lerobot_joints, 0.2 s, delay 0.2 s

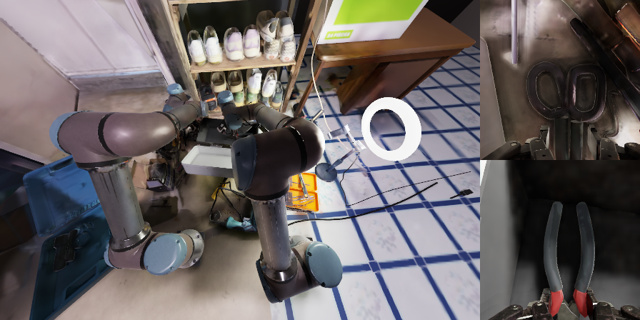R joints 109 -47 76 -117 -97 -73, 651 69 37, 1 -12 -99, -100 -5 0, 42. L joints 89 -48 79 -119 -93 18, 716 367 22, -3 -6 -100, 32 95 -7, 48. Camera 77 -3 770, 47 5 -88, 5 -100 -3
{"right_j1.pos": 108.9, "right_j2.pos": -47.3, "right_j3.pos": 76.1, "right_j4.pos": -116.6, "right_j5.pos": -97.4, "right_j6.pos": -73.3, "right_grip.pos": 48, "left_j1.pos": 88.9, "left_j2.pos": -47.6, "left_j3.pos": 78.6, "left_j4.pos": -119.4, "left_j5.pos": -93.5, "left_j6.pos": 18.4, "left_grip.pos": 55}

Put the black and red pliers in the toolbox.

{"right_j1.pos": 108.9, "right_j2.pos": -46.7, "right_j3.pos": 76.7, "right_j4.pos": -117.8, "right_j5.pos": -97.4, "right_j6.pos": -73.3, "right_grip.pos": 9, "left_j1.pos": 88.9, "left_j2.pos": -47.0, "left_j3.pos": 79.1, "left_j4.pos": -120.3, "left_j5.pos": -93.5, "left_j6.pos": 18.3, "left_grip.pos": 50}
